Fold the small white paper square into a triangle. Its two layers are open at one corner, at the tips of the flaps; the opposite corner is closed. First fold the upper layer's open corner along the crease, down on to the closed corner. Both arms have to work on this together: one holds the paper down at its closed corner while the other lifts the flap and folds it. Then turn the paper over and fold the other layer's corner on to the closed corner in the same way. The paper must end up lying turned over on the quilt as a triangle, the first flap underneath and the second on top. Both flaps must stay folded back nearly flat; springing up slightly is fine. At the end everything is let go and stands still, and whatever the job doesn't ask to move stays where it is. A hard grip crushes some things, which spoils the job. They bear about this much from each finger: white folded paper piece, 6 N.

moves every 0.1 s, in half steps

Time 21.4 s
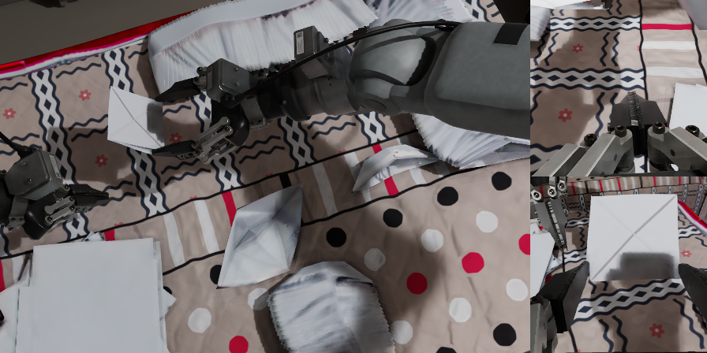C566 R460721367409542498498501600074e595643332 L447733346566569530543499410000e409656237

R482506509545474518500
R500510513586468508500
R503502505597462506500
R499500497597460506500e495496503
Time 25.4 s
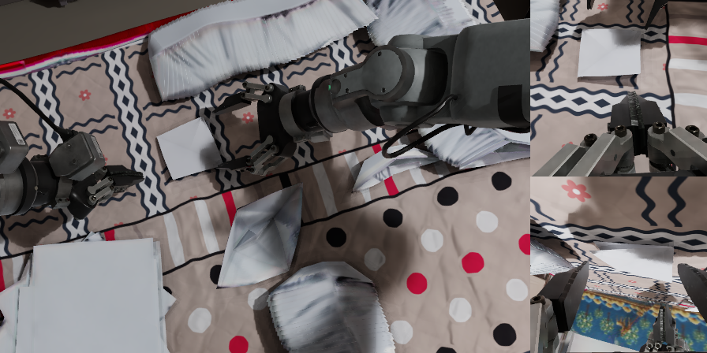C566 R479742370425565505511521403073e596630336 L456739356564569535549499413000e414658244

R501504496 L506502500
R501504498 L504502499
R503504499
R503504499
hold
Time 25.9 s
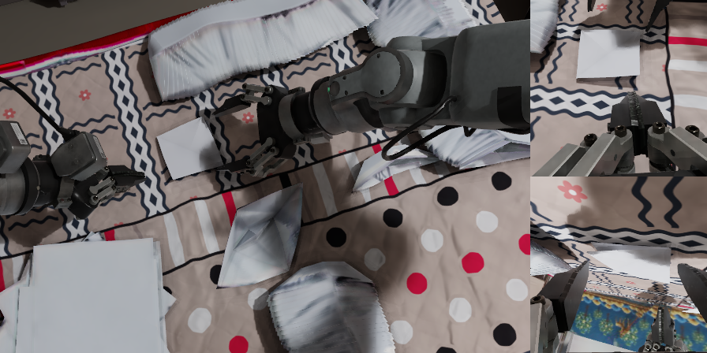C566 R479742370425566505511521403073e596630336 L456740356564569535549499413000e414659244

hold
hold
hold
R497500503501498498460 L504502501
R493498508499496497460 L506506502
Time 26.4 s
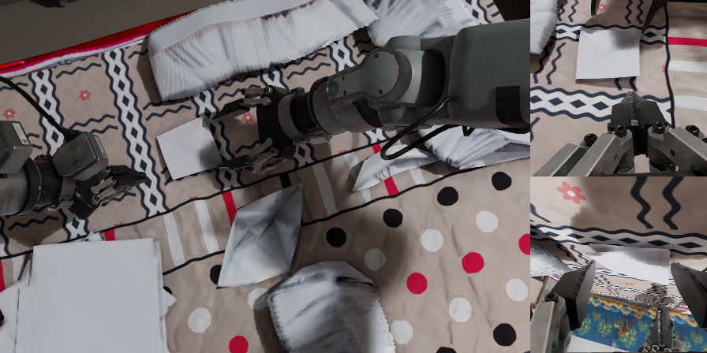C566 R479742370426567504513520403054e595630336 L457740356564569535549499413000e415659244

R492496512499494497460 L508508502
R495496515500496500460 L504508501
R493496515498498499468 L504510499
R494500513499496497482 L504512499
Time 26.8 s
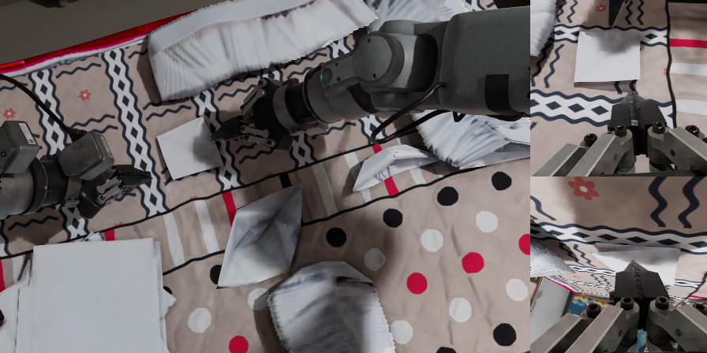C566 R478742371426568501516519403002e592630336 L458741356564569535549500413000e415659244

R491496514499496497500 L506512500
R494496513 L504508499
R494496513498496499500 L504508499
R492498512498494499500 L504512499
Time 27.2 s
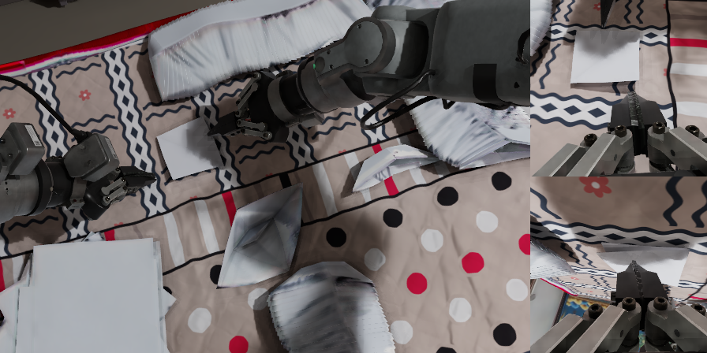C566 R477742373428569498520518404000e589630337 L459742357564569535549499413000e416660245

R490496518499496497500 L506512500
R491496516499496497500 L506514500
R491496514499496497500 L506512502
R493498515498496499500 L506512500
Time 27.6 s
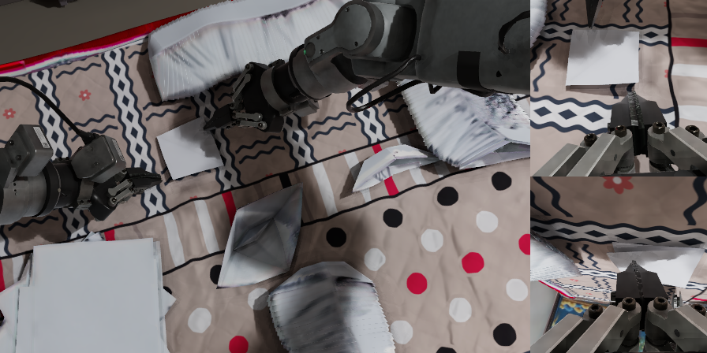C566 R476742375430571494524516404000e585630338 L461744357564568535549499413000e417661246

R491498514498494499500 L503508499
R493500517497494497500 L501506498
R494500511
R494500513498496499500
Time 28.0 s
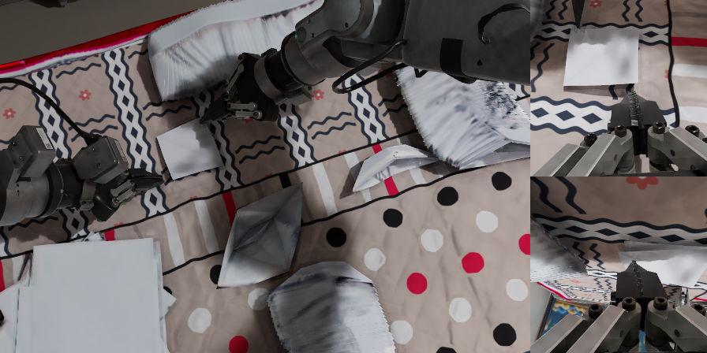C566 R474742377431572490528514405000e580631338 L461745357564569535549499413000e418661246

R495502509497492497500
R492504512497492497500
R493504515497494497500
R499510510
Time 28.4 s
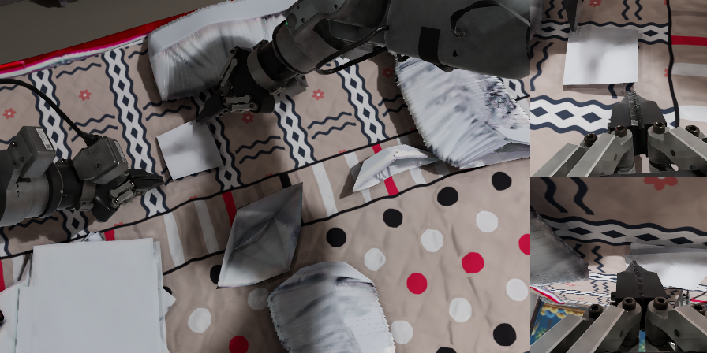C566 R473743378434573485534511406000e575632338 L461745357564569535549499413000e418661246

R500512506
R500512500
R499508497
R498504499
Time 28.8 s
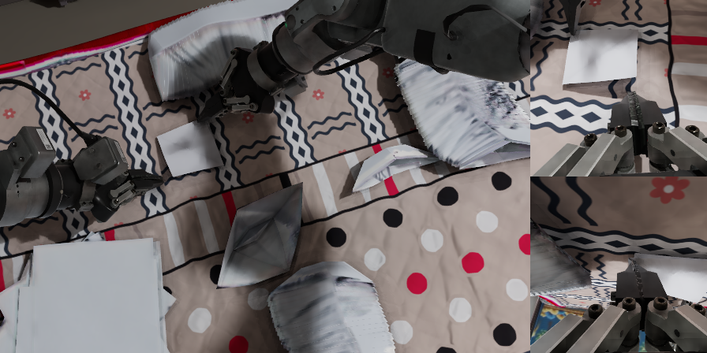C566 R473745379434574485534511406000e573634337 L461745357564569535549499413000e418661246

hold
R499502497
R499504497
R499504497
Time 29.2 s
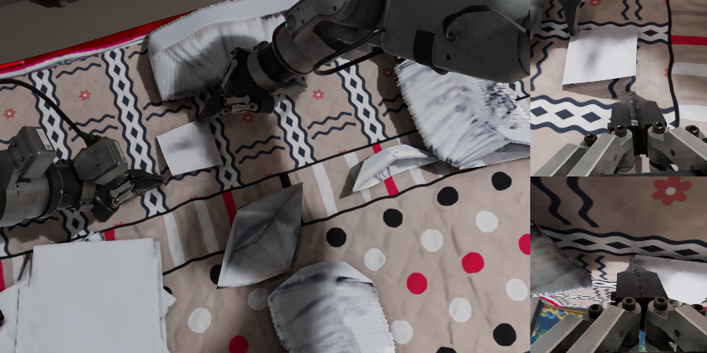C566 R473745380434573485534511406000e573634337 L461745357564569535549499413000e418661246

R500500500
hold
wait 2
L516500509
L532500519
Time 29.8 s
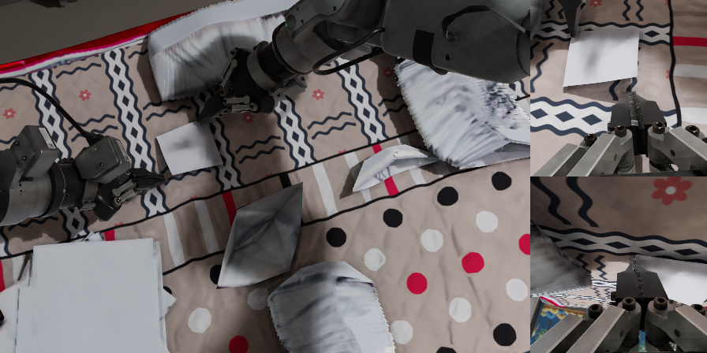C566 R473745379434573485534511406000e573634337 L463746358564569535549499413000e418661247

L531496520
L515490518
L504478520
L507468523
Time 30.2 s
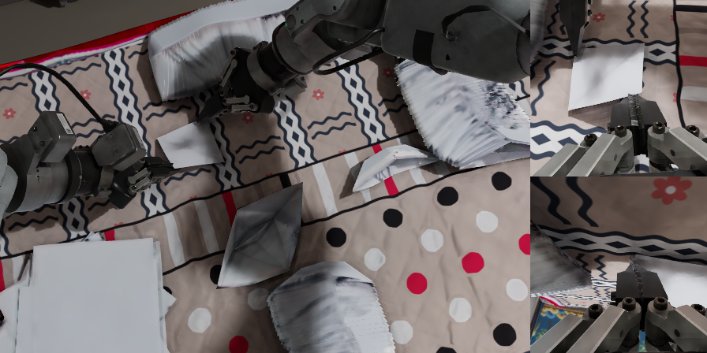C566 R473745379434573485534511406000e573634337 L466744361564569535549499413000e420661249

L513466531
L518468537
L518478541
L516488541
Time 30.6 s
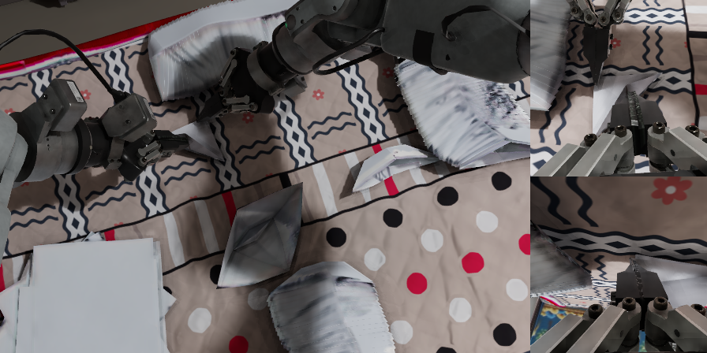C566 R473745379434573485534511406000e573634337 L470739369564569535549499413000e423660256

L512502535
L509512530
L504514520
L502510513
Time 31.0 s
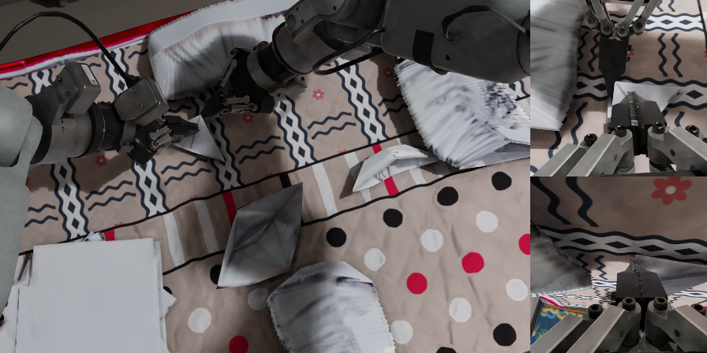C566 R473745379434573485534511406000e573634337 L472740374564568535549499413000e427659262

R502498501 L499506508
R504494501 L499504504
R517492507 L499504502
R526490510 L500504500
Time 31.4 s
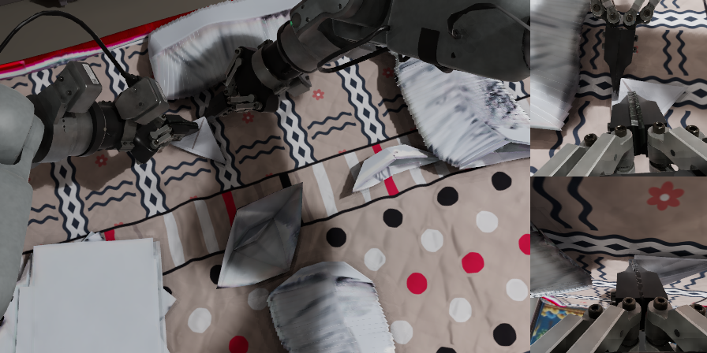C566 R475745380434573484533510406000e574634337 L472742375564569535549499413000e429659263

R534478511502500501540 L501508503
R534468505502498501540 L501512503
R533462502500498500540 L499512502
R529464501500500500540 L499506502
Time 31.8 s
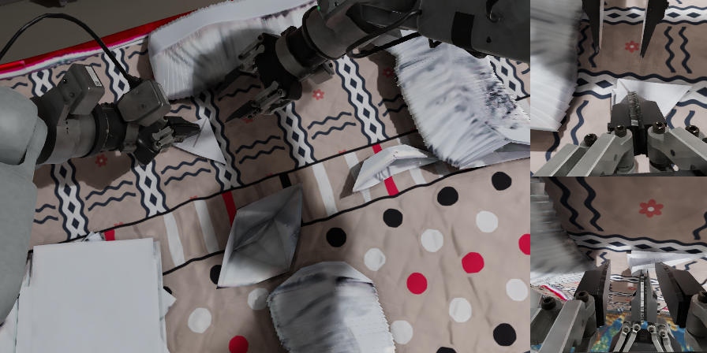C566 R483739382433573485533511406045e582629338 L473744375564569535549499413000e430660264

R527470502500500500540 L500504500
R521478500500498500540 L500502500
R515482499501498498535
R513484500503500499522 L500502500
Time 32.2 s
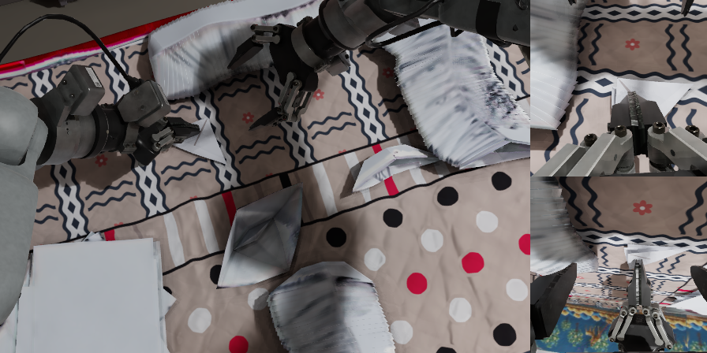C566 R486735382434573485533510406090e586626338 L472744375564569535549499413000e431660265

R510486501502500501510
R511490499
R511490499 L500502500
R508488501
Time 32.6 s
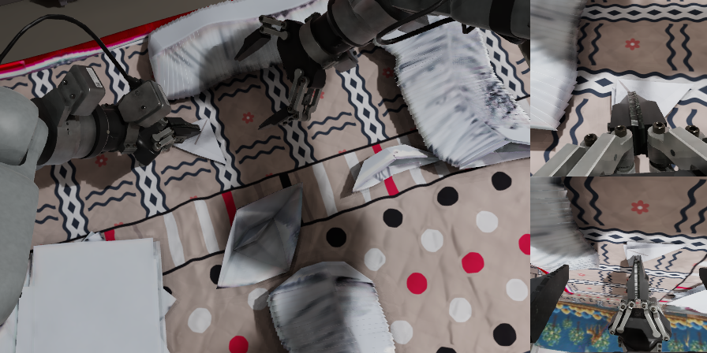C566 R489733382433573485533511406100e589624338 L473745375564569535549499413000e431660265

R508490501
R504494499
R503498499
hold
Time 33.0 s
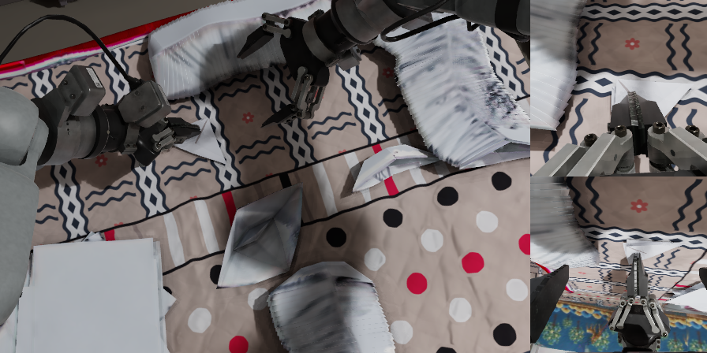C566 R490732382433573485533511406100e590623338 L473745375564569535549499413000e431660265

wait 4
L499502502
L501504503
hold
L499502502
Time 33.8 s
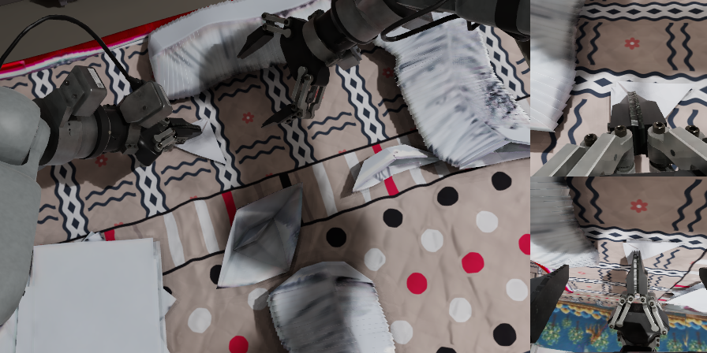C566 R490732382433573485533511406100e590623338 L473745375564569535549499413000e432660265

L497504501
L498504499
L500504500
L500504500
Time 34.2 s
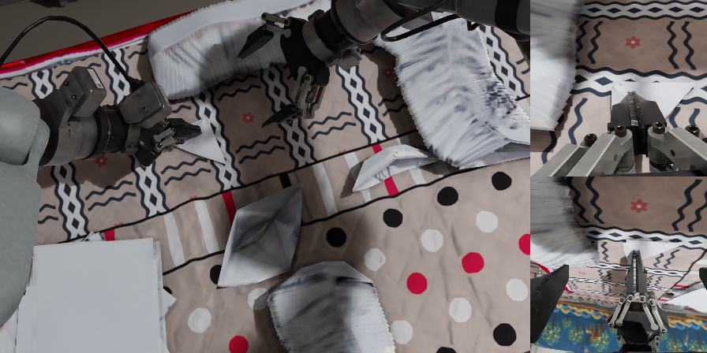C566 R490732382433573485533511406100e590623338 L473746375564569535549499413000e432660266

L500504500
L500500500
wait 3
L496490499
L494476498
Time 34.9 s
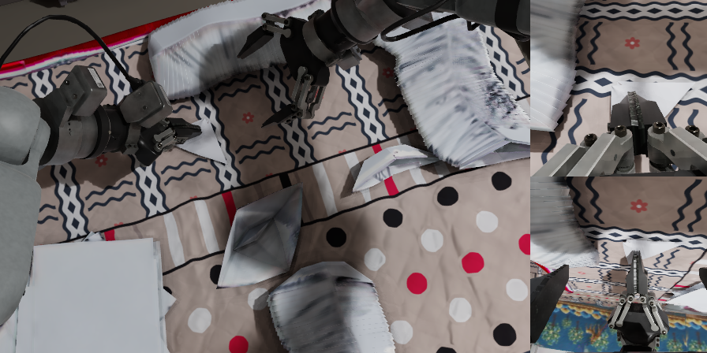C566 R490732382433573485533511406100e590623338 L473745375564569535549499413000e431659265

L475458486500500500540
L457444478503500499540
L443440474503500499540
L446442472503500499540
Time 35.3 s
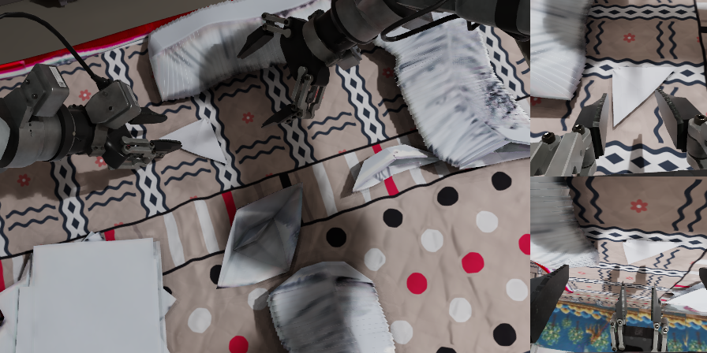C566 R490732382433573485533511406100e590623338 L464736370563569535549499413044e422657258

L466446483503500499540
L478452489500500500540
L495468496501502498534
L499484502503502499521
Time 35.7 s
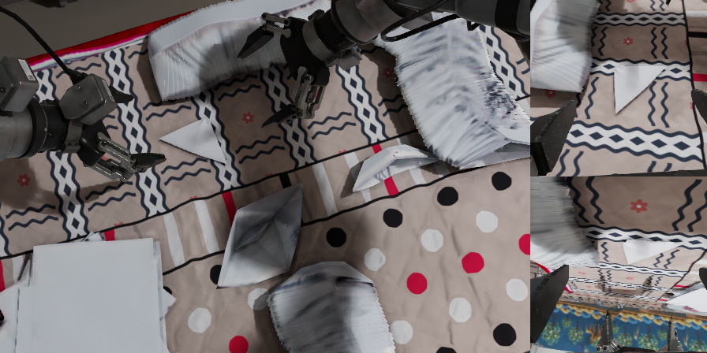C566 R490732382433573485533511406100e590623338 L460729368564569535548499413094e418655254

L499496502500500500510
hold
hold
hold
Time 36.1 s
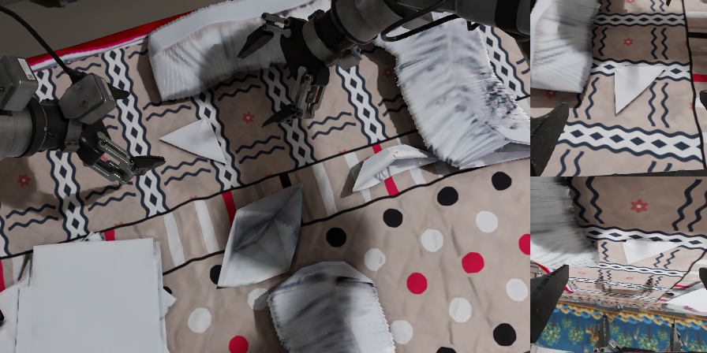C566 R490732382433573485533511406100e590623338 L459729368564569535549499413100e418654254

hold
hold
hold
hold
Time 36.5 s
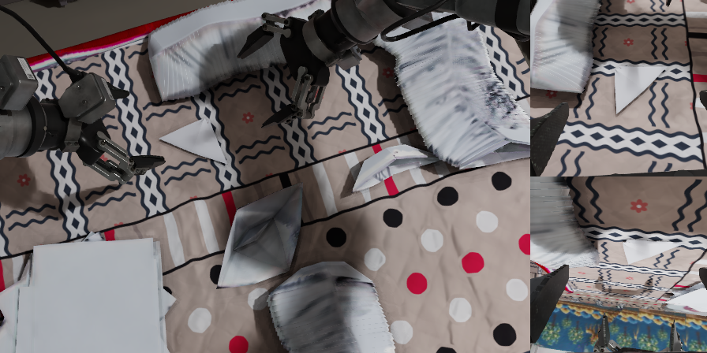C566 R490732382433573485533511406100e590623338 L459729368564569535549499413100e418654254

hold
hold
hold
hold
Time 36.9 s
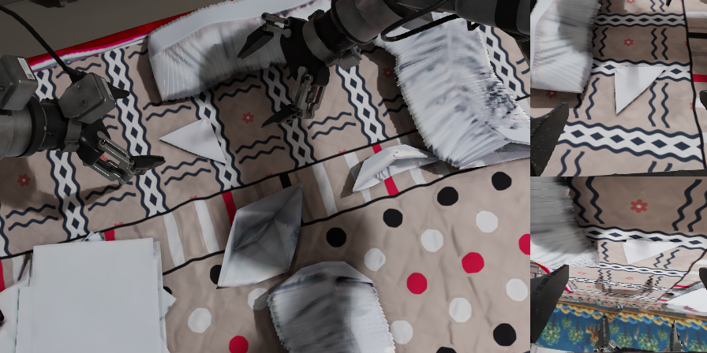C566 R490732382433573485533511406100e590623338 L459729368564569535549499413100e418654254

hold
hold
hold
hold
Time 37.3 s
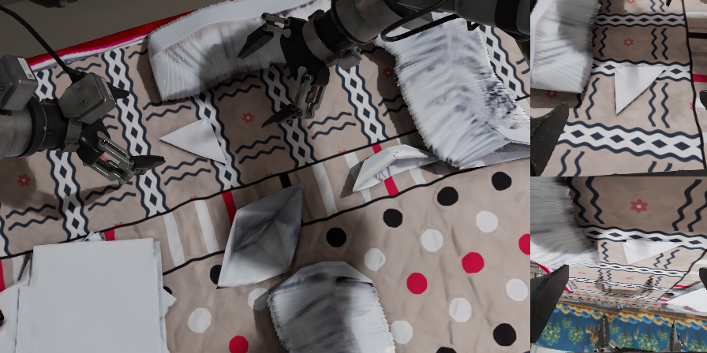C566 R490732382433573485533511406100e590623338 L459729368564569535549499413100e418654254

done
